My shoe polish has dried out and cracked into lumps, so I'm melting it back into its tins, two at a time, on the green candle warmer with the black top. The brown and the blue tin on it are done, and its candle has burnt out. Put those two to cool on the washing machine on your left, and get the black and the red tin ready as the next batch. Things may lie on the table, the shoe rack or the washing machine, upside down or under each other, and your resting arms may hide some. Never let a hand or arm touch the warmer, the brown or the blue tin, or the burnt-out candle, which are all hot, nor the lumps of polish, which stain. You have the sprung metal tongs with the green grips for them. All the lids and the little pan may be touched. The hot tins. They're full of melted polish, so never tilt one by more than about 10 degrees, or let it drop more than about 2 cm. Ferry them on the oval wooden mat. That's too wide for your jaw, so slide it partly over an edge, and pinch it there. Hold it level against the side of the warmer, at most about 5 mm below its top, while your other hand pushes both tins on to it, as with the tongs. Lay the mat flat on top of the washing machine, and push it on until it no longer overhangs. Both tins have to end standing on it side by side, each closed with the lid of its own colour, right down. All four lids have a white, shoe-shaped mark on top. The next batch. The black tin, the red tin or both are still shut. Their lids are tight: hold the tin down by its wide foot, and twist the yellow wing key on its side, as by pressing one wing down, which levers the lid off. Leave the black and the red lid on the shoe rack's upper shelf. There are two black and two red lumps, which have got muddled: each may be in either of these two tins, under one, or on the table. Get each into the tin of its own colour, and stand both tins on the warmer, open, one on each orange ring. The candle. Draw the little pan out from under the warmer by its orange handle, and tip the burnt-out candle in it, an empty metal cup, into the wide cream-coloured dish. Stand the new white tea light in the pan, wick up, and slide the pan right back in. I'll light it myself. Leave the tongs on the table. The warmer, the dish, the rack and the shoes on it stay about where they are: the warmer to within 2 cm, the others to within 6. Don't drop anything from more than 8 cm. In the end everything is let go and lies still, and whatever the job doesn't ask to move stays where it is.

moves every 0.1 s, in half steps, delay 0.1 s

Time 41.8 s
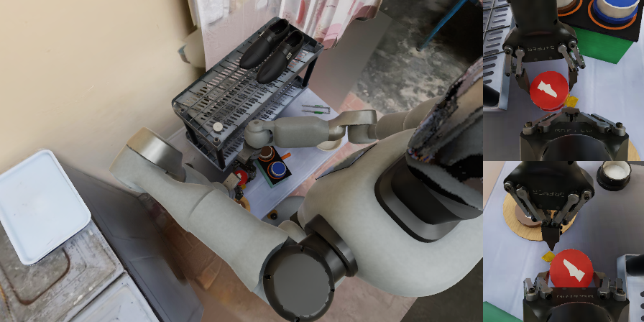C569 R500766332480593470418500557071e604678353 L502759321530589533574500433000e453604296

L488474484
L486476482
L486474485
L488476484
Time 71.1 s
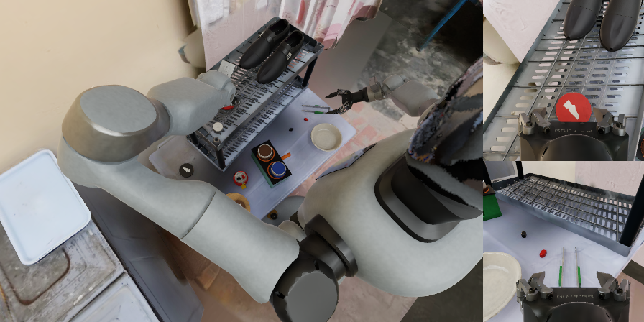C569 R603755426419559504505500600086e663659350 L486687392502585553593518468079e456565288

L504472498
L504472498
L504476498e511474496
L504490498e510482501
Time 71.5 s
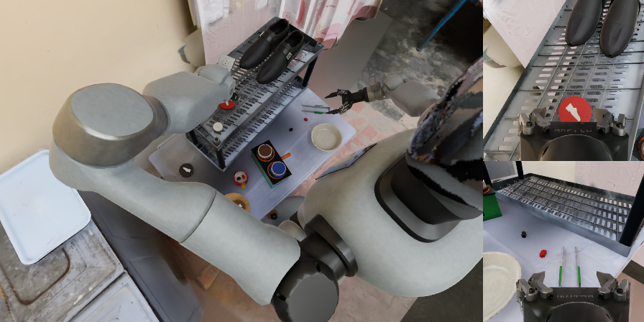C569 R603755426419559504505500600086e663659350 L487682392502584554593518468079e457562286

L504500495
L504504495
L504502495
L503502497
L503502497
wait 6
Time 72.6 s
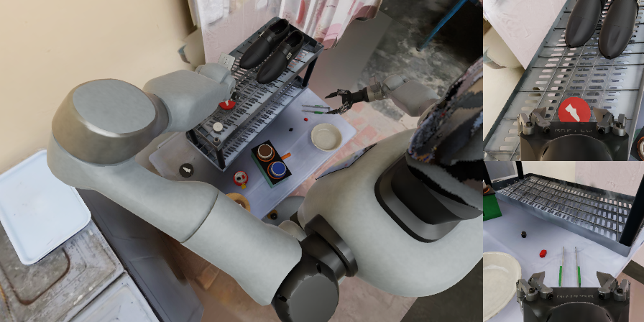C569 R603755426419559504505500600086e663659350 L487682391503585553593518467079e457559284

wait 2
L471498485500498500500e495492485
L401496443496492502500e483474443
L328492387490482499500e475456393
L307492338488476492500e474452360
L336496319491478486500e480462352
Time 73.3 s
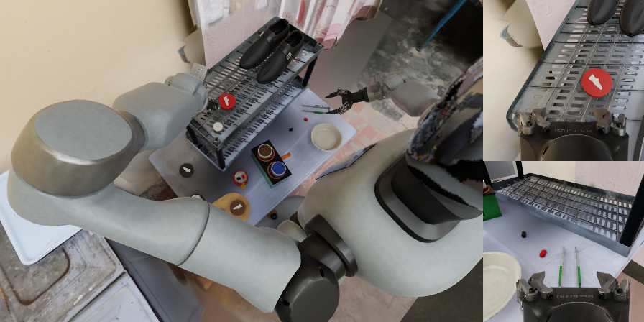C569 R603755426419559504505500600086e663659350 L459681371500587549596513476079e454554269

L393504334492482482500e489480370
L447504390493488486500e494492415
L484502457498494496500e498498466
L501498493
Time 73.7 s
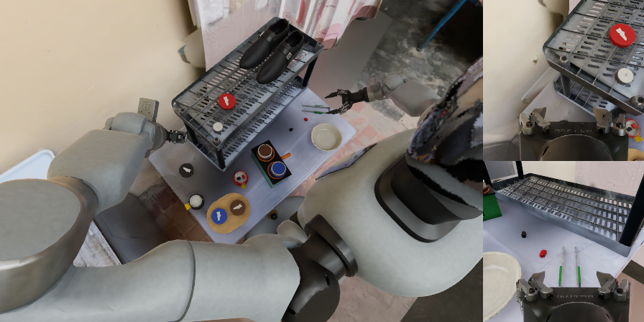C569 R603755426419559504505500600086e663659350 L445681348503589545599504484079e452551250

hold
hold
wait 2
L494510500e496504507
L485536502497498497500e490516526
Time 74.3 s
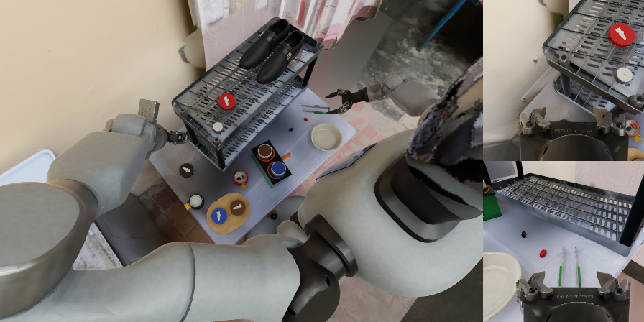C569 R603755426419559504505500600086e663659350 L445681348504589546599504484079e451552251

L470574501494494498500e485532553
L460606503491490498500e481550574
L456634496491490498500e479570588
L458654493493490499500e481588592
